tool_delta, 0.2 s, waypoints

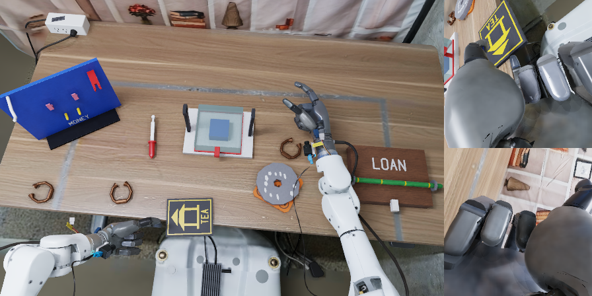R 201 891 541, -87 -4 48, -42 -45 -79, 95, tips -75 -110 230, -76 -227 227, -28 -136 138, -7 -141 132, 7 -153 121. L -184 991 178, 99 10 9, -9 99 -7, 43, tips -67 142 222, -69 197 222, -32 148 126, -15 158 120, 5 161 111. Camera 1036, 0 92 39, 100 0 0

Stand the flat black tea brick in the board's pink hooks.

L501540497501495497493t502503499i502496500
